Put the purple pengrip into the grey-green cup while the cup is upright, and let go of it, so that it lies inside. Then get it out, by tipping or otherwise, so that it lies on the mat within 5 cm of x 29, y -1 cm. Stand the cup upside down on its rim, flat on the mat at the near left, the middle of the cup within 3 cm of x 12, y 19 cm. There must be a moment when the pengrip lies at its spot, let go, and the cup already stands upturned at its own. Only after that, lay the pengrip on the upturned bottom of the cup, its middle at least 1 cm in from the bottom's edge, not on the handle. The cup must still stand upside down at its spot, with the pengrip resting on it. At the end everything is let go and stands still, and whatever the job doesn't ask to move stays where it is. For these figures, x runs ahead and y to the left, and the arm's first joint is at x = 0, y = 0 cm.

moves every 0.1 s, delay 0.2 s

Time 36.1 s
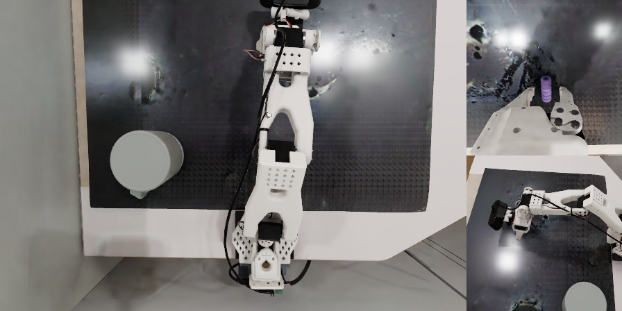C596 R512635283502598520600499494033

R500502500500500500479
R500502500500500500494
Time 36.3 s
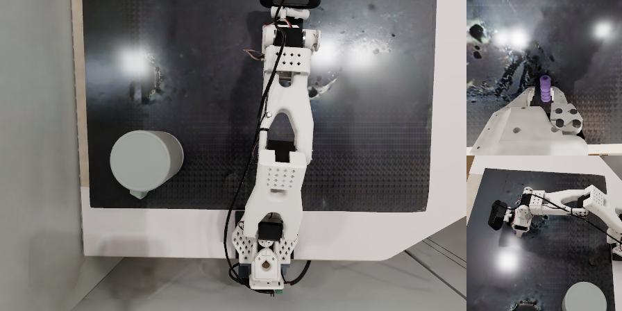C596 R511635283502598520600499494007

R500502500500500500494
R499501501500500500494
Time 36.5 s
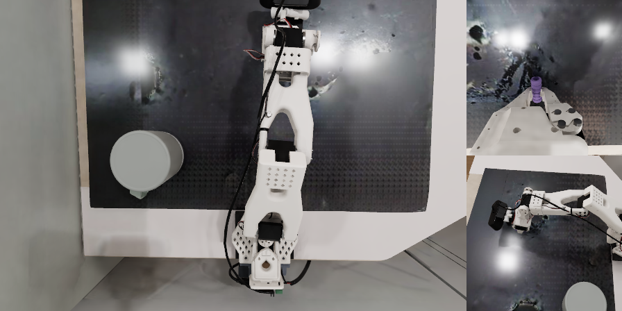C596 R511635283502598520600499494007

hold
hold
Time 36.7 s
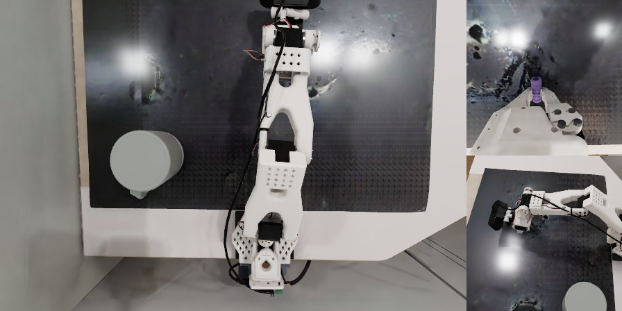C596 R511635283502598520600499494007

hold
hold
hold
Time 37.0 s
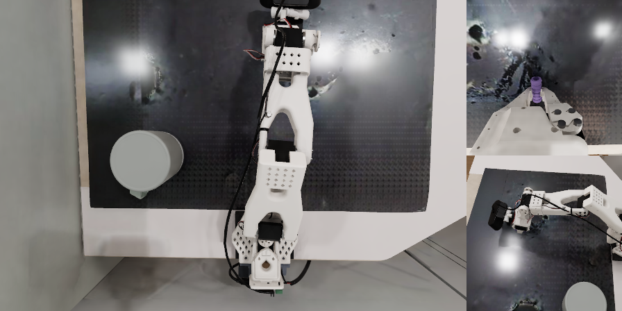C596 R511635283502598520600499494007

hold
hold
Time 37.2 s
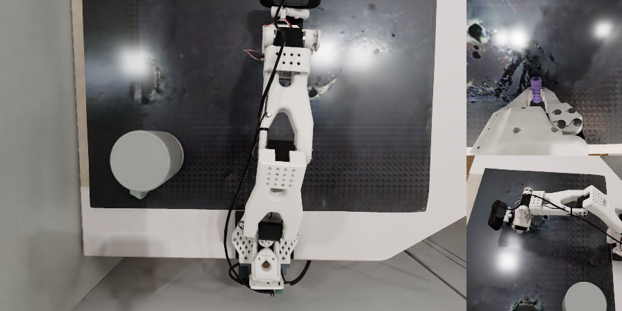C596 R511635284502598521600499494007

hold
R492480495501497500494
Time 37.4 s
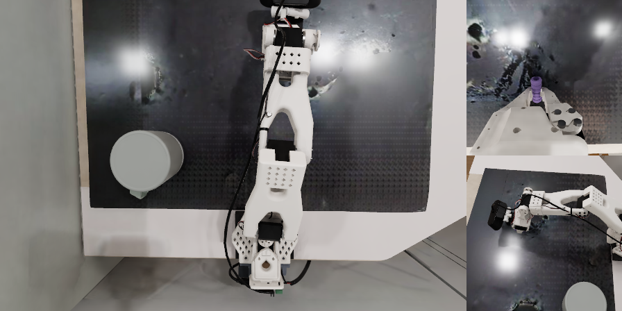C596 R512635284502598521600499494007

R483461490502493500494
R470458479503487500494
R459462472505482500494
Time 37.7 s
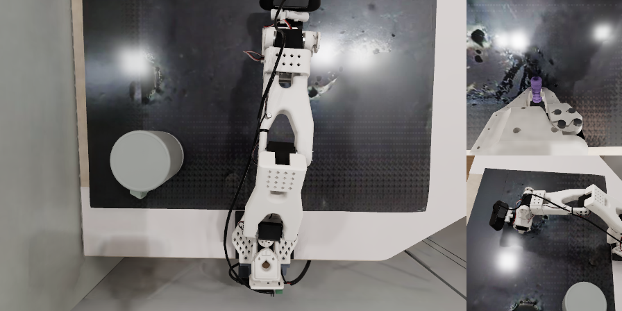C596 R511634281501598517600499495007

R455468465504479501494
R456468465505477501494
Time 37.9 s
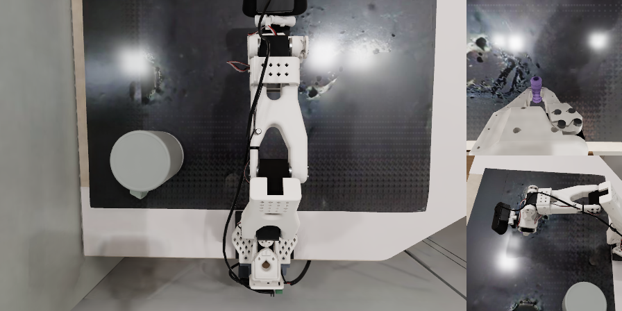C596 R502626273499599514600500508007

R456469465505474501494
R456470463504473502494
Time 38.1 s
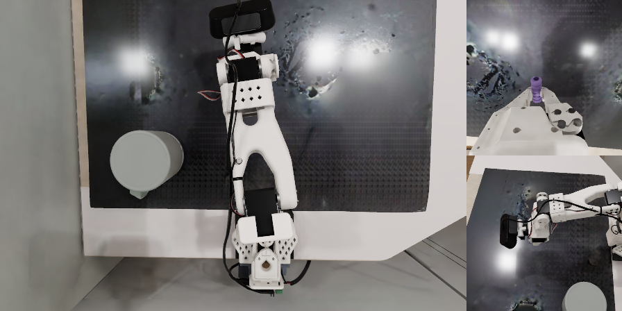C596 R495622268497599516598500519007

R455471461503471502494
R455472461502469502494
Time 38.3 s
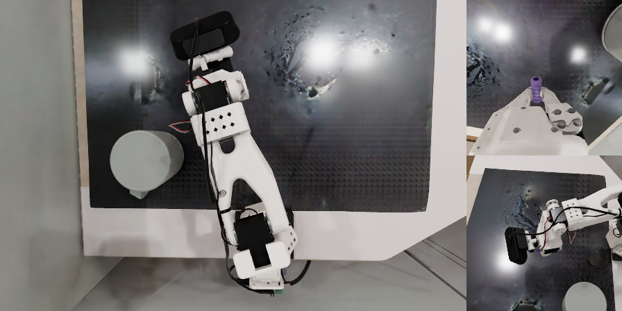C596 R484615259493598516591500541007

R456477459502468502494
R456480457503467503494
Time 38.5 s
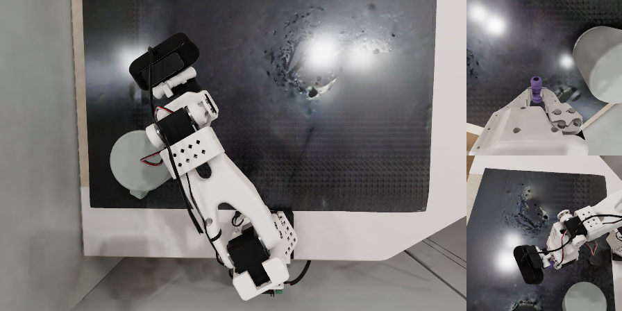C596 R475612250492599511580500559007

R466493464502474503494
R475505472501481502494
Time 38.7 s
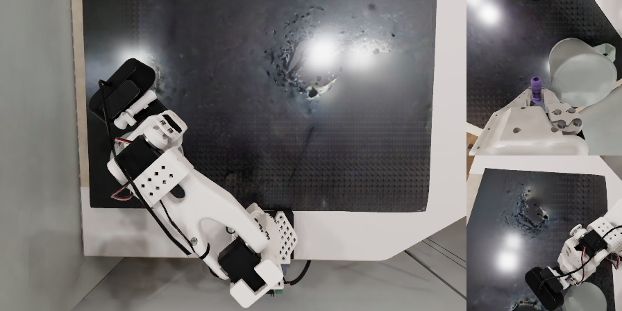C596 R468609244489599511569500572007

R487508485501490502494
R495509495501496501494
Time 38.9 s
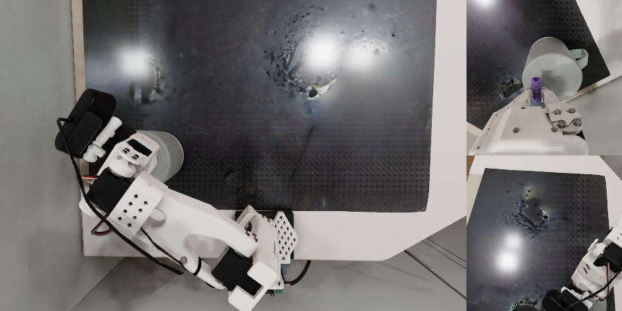C596 R460608237484598510554500584007

R499503500
hold
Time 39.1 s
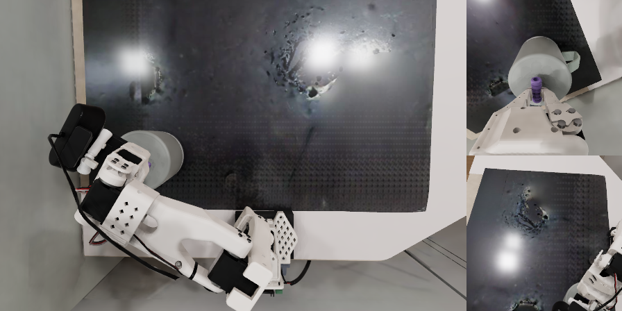C596 R459610235484598509552500586007

R499497500501499502518
R499497500501499502518
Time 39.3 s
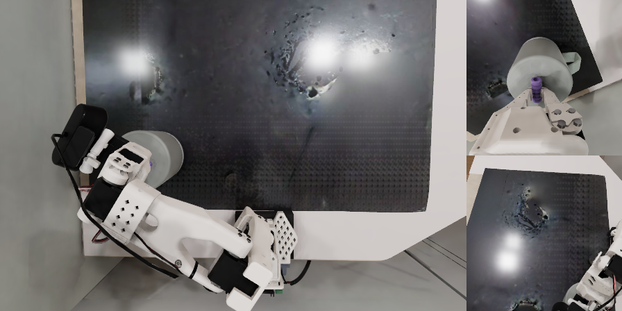C596 R460611235485598509552500586007

R498497500501500502514
R499498500
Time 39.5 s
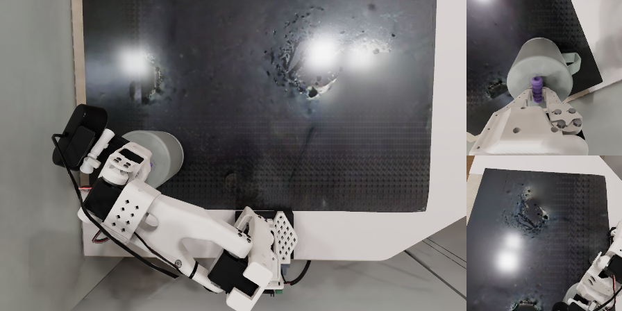C596 R460611235484598509552500586020

hold
hold
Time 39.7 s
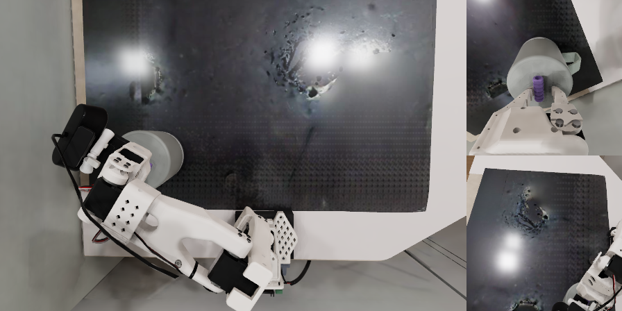C596 R459611235484598509552500586023

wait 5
R502492503500502501500
R504485507501504501500
R509474509501506502507
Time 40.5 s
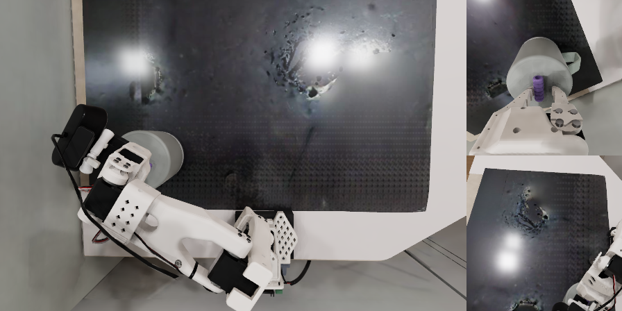C596 R459611235484598509552500586023

R511465510502507503507
R528478522505518507508
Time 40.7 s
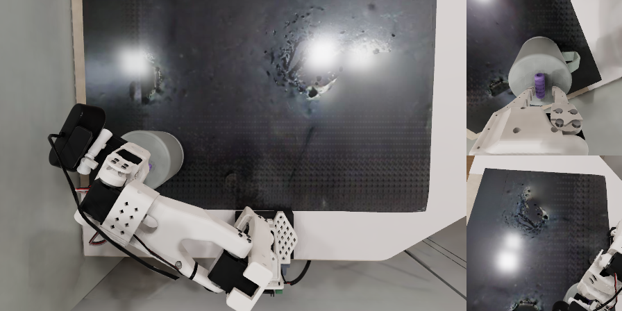C596 R460608236484598509553500585024

R545494533508529509505
R555499537509536508506
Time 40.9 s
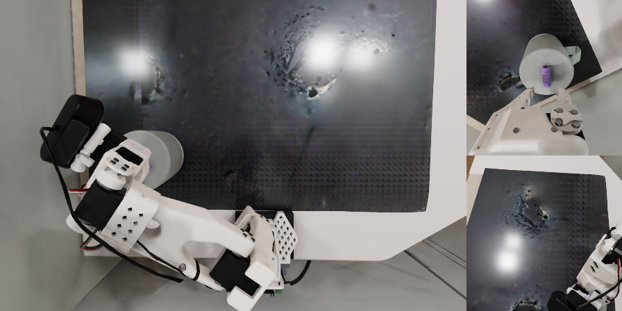C596 R465600239481597515561500579031

R555497537511537507500
R556498536512536505506
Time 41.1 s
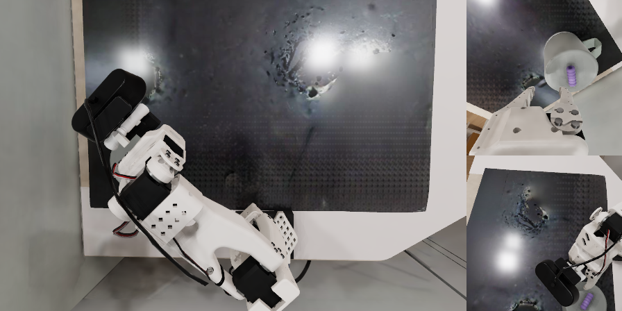C596 R473601245480595522575500566033

R556498535512535504500
R534499520506522502500
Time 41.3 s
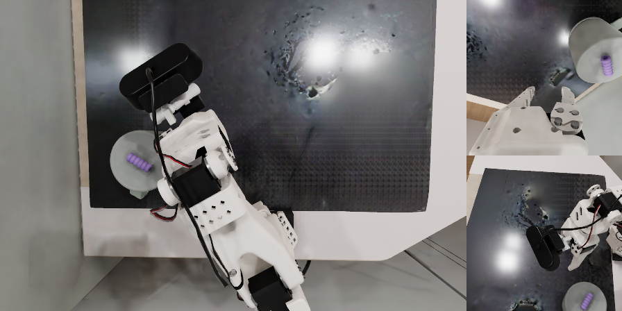C596 R484600252483592535589500545036

R513500505501507500500
R503500500
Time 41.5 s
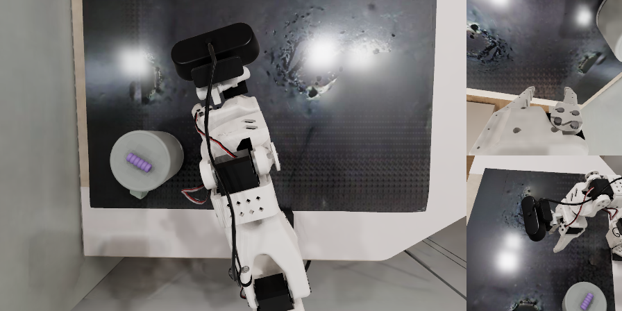C596 R495600259490589545598500522039

hold
hold
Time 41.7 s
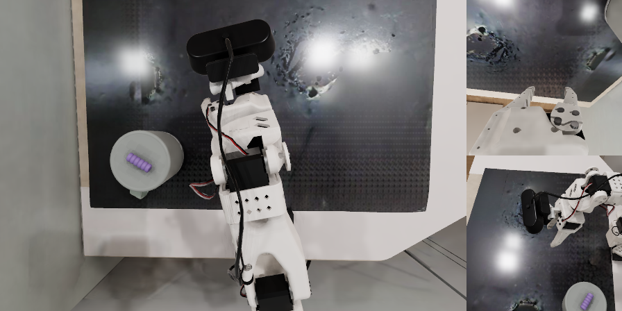C596 R495600259490589545598500522039

hold
hold
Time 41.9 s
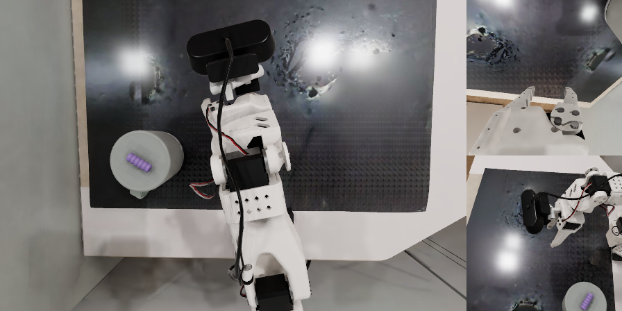C596 R495600259491589545598500522039

hold
hold
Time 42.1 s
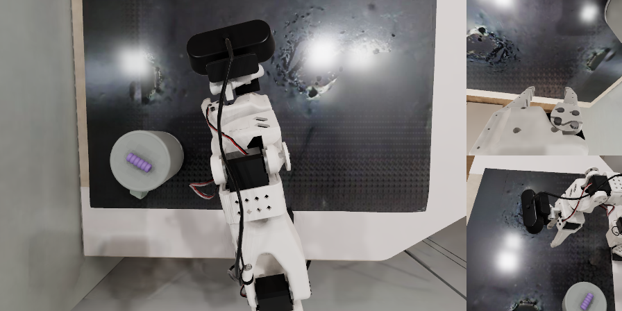C596 R495600259490589545598500522039

hold
hold
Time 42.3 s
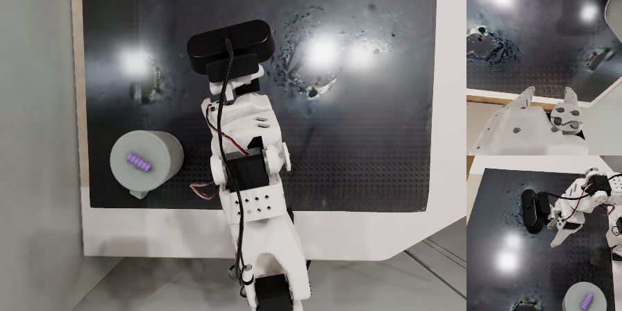C596 R495600259490589545598500522039

hold
hold
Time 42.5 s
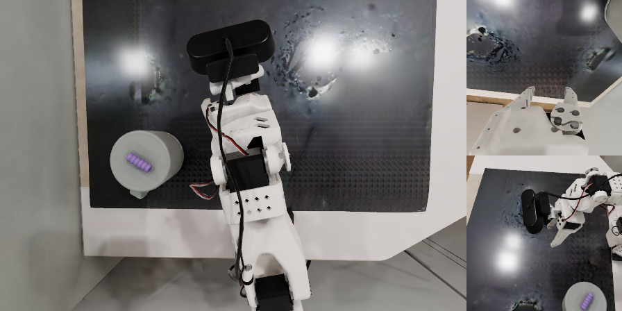C596 R495600259490589545598500522039

hold
hold
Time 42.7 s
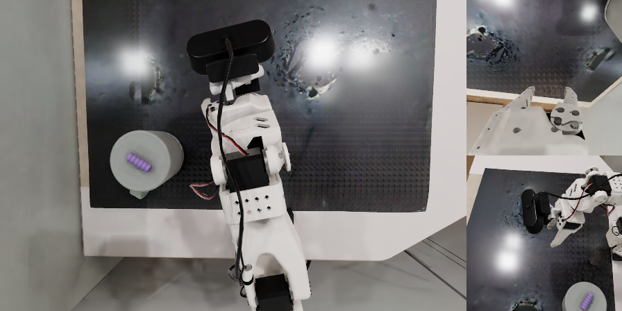C596 R495600259490589545598500522039

done
